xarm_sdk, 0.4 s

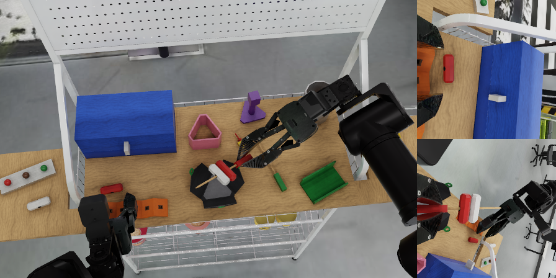R 503 -54 236, -33 82 -47, 87 46 19, 11. L 480 245 140, 79 7 -61, 10 -99 1, 62. Camera 146 60 1100, 43 -5 -90, -11 -99 0
right.set_servo_cartesian([503.1, -54.0, 235.6, 158.4, -59.3, 136.5])
right.set_gripper_position(100)
left.set_servo_cartesian([479.5, 244.7, 140.1, 178.9, -52.3, 6.7])
left.set_gripper_position(554)

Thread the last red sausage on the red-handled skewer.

right.set_servo_cartesian([503.1, -54.0, 235.4, 158.5, -59.3, 136.4])
right.set_gripper_position(0)
left.set_servo_cartesian([478.4, 248.8, 133.9, 179.1, -51.8, 7.8])
left.set_gripper_position(557)
